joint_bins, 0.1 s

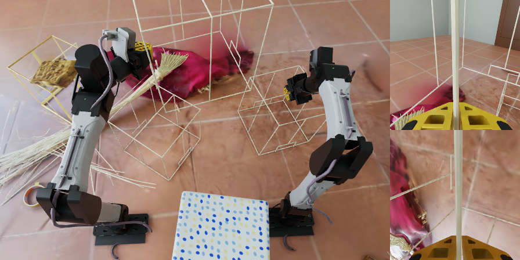R joints -9 100 103 -69 -12 68, 407 -337 235, 43 15 -89, -86 -23 -45, 3. L joints -8 82 89 -6 36 -3, 412 154 470, 72 -69 1, -69 -72 5, 3. Camera -138 42 948, 49 -2 -87, -4 -100 0

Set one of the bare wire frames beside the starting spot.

116 128 133 124 125 124 0 128 128 128 128 128 128 0
